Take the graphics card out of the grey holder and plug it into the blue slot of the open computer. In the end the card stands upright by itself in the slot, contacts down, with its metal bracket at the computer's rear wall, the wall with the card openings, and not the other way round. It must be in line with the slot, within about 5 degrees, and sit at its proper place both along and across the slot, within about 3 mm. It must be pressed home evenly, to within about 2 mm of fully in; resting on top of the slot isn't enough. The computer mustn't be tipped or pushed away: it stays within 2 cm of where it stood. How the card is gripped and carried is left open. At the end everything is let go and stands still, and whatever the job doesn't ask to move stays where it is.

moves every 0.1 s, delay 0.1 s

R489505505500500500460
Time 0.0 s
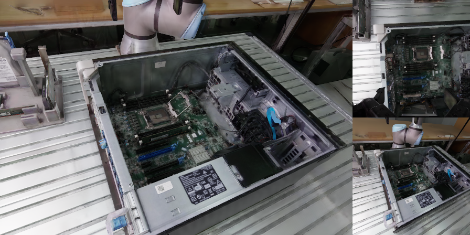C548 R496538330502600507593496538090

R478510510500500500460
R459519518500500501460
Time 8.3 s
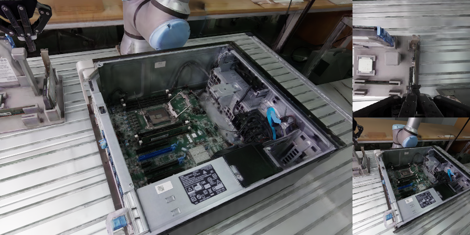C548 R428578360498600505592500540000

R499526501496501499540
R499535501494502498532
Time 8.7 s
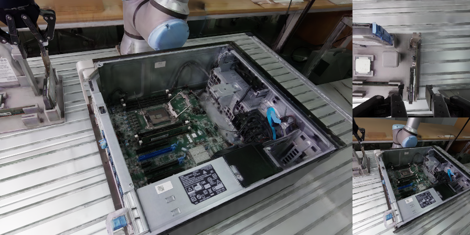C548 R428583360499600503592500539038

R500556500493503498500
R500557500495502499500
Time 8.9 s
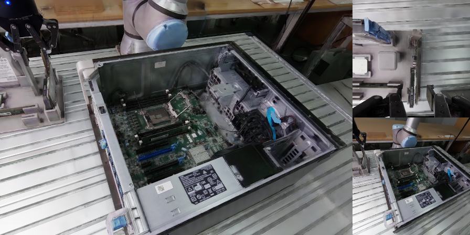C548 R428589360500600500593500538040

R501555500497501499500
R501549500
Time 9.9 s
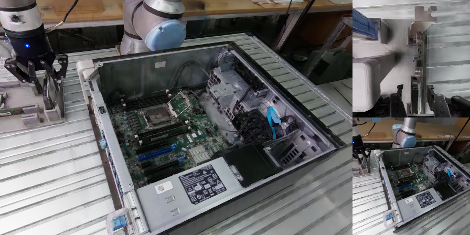C548 R428610360501600496593501536040

hold
hold
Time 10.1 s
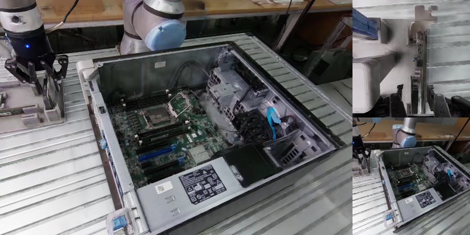C548 R428611360501600496593500536040

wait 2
R501500501500500500460
R502500501500500500460
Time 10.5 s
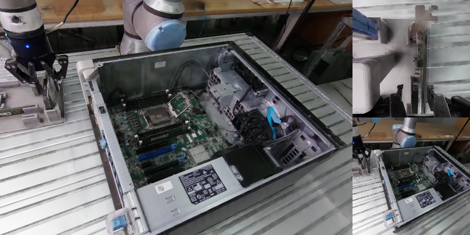C548 R428611360501600496593500537040

R502500501500500500460
hold
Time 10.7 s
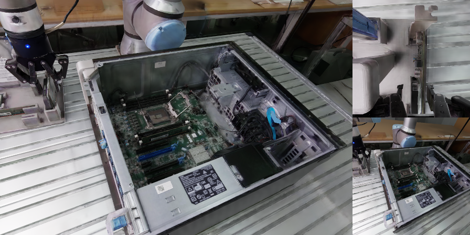C548 R428611360501600496593500537036

R501499500500500500468
R500499500500500500483
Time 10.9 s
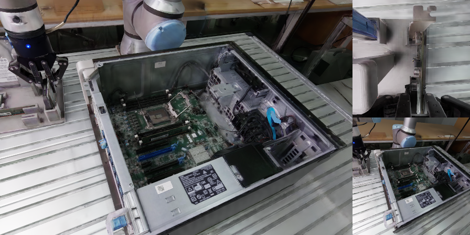C548 R428611360501600496593500537016

R500500500500500500484
R500500500500500500484
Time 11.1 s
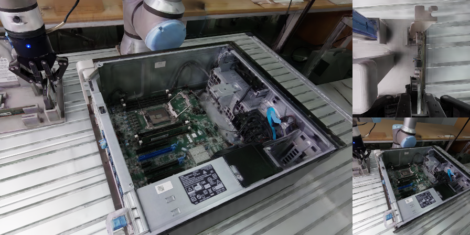C548 R428611361501600496593500537016

R500499500500500500484
R500498500
R500497500
R500496500
R499497499
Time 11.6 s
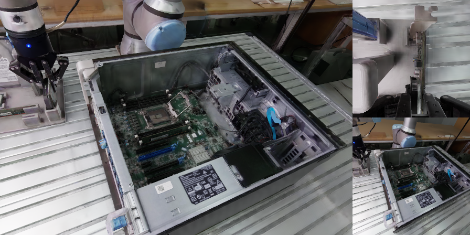C548 R428610361501600496593500537016

R499496499
R499496499
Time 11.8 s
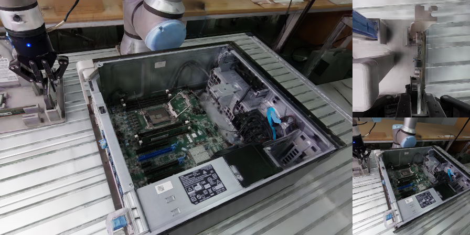C548 R428610361501600496593500537016

R499496499
R499495499
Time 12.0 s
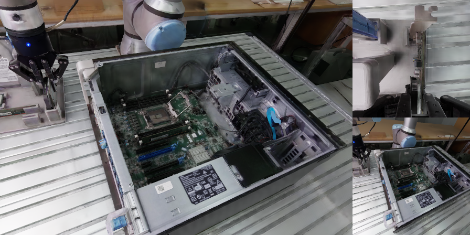C548 R428610361501600496593500537016

R499495500
R499495500
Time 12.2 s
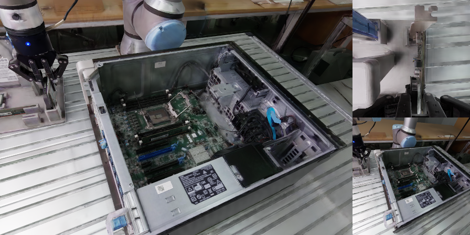C548 R428609361501600496593500537016

R499496500
R499496500
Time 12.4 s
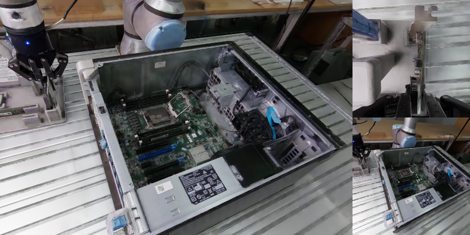C548 R428609361501600496593500537016

R498496500
R498496499
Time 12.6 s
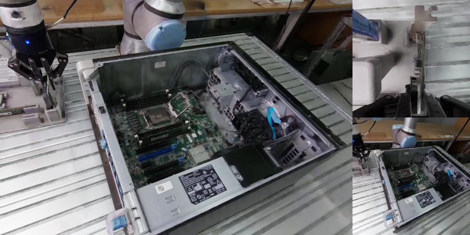C548 R429608361501600496593500537016

R498496499
R498495499
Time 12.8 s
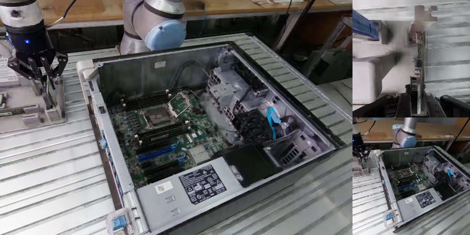C548 R428608361501600496593500537016

R499495499
R499495500
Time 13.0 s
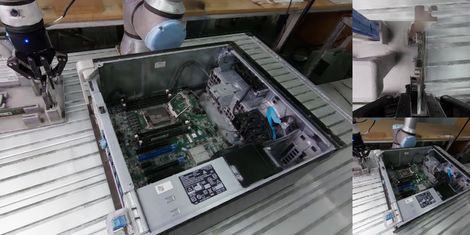C548 R428607361501600496593500537016

R499495500
R499496500
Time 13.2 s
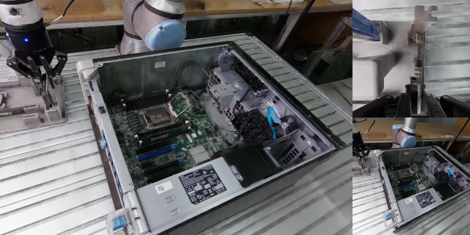C548 R428607361501600496593500537016

R498496500
R498496500
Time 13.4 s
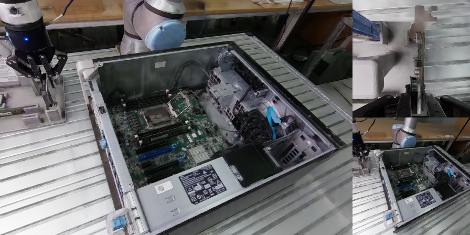C548 R428606361501600496593500537016

R498496499
R498495499
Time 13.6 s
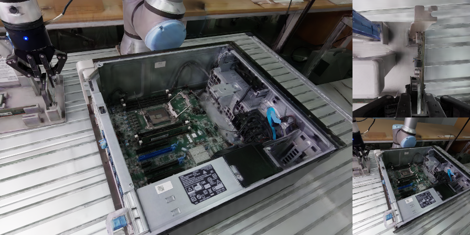C548 R428606361501600496593500537016

R499495499
R499495499
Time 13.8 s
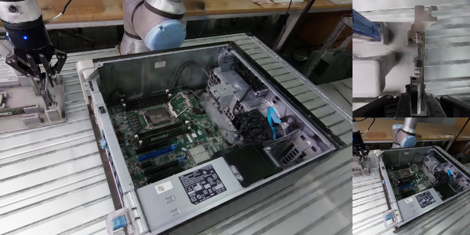C548 R428606361501600496593500537016

R499495500
R499495500
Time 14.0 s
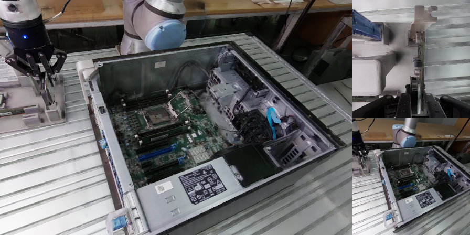C548 R428605361501600496593500537016

R499496500
R499497499
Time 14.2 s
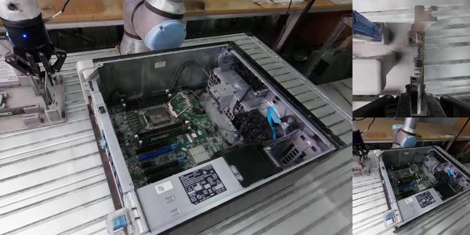C548 R428605361501600496593500537016

R498498499
R498499499
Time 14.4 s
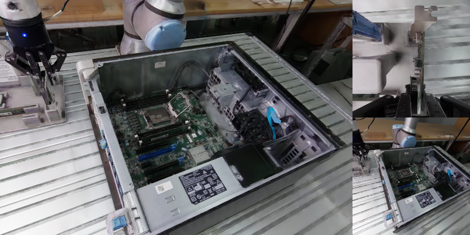C548 R428604361501600496593500537016

hold
hold
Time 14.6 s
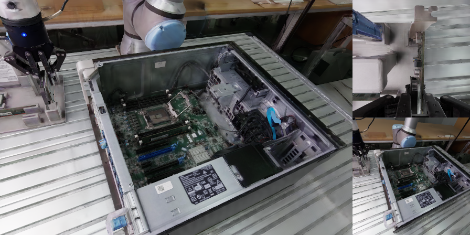C548 R428604361501600496593500537016

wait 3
R500493500
R500486500
R501474501
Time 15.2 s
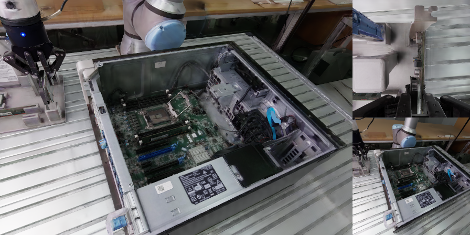C548 R428603360501600496593500537016

R501463501
R501450501
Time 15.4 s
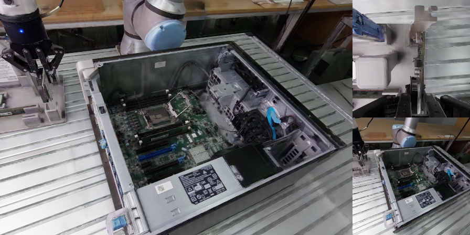C548 R428600361501600496593500537016

R501439500
R501426500500498500490
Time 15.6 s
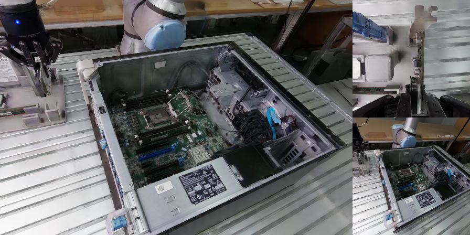C548 R428596361501600496593500537016

R502415500500495500490
R514410495500485501490
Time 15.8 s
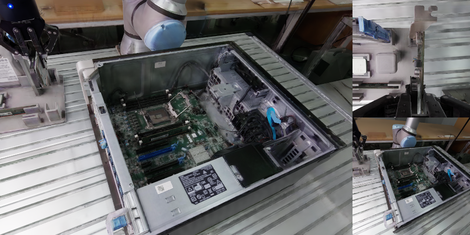C548 R428585360501600496593500537016

R525407490500476501490
R547426480500466501490
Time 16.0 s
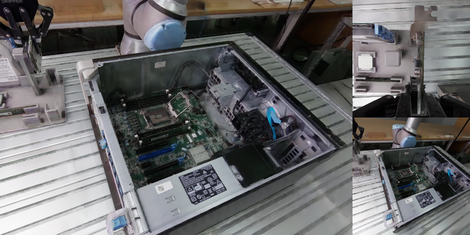C548 R428577360501600496591501541016

R564445471501459501490
R576468466501454501490
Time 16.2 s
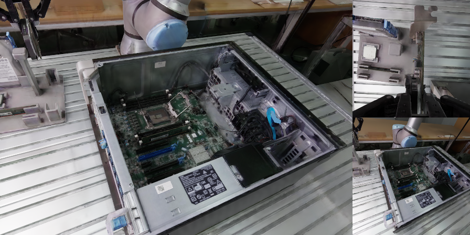C548 R434565357501600496583501556016

R581484463501451501490
R582494463501449501490
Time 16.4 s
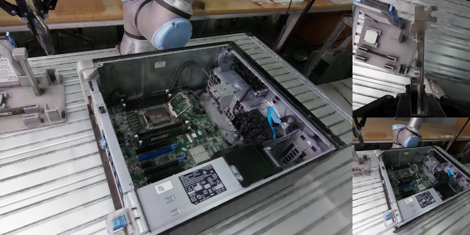C548 R444562353501600497571501571016

R582500463501449501490
R581503464501449501490
